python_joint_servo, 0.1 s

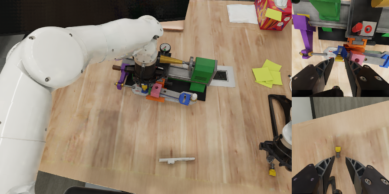R joints 15 -9 -44 -99 -33 -59 60, 275 -452 67, -22 -16 -96, 13 97 -19, 30. L joints -13 -89 52 -55 168 47 47, 492 44 115, -6 -1 -100, -1 -100 1, 28. Camera 81 -15 802, 47 6 -88, 13 -99 0
right.servo_j([0.256, -0.160, -0.760, -1.726, -0.574, -1.025, 1.045])
right.gripper.move(0.030)
left.servo_j([-0.224, -1.561, 0.912, -0.964, 2.924, 0.826, 0.820])
left.gripper.move(0.028)

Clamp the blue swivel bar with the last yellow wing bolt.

left.servo_j([-0.283, -1.582, 0.966, -0.984, 2.865, 0.845, 0.802])
left.gripper.move(0.037)
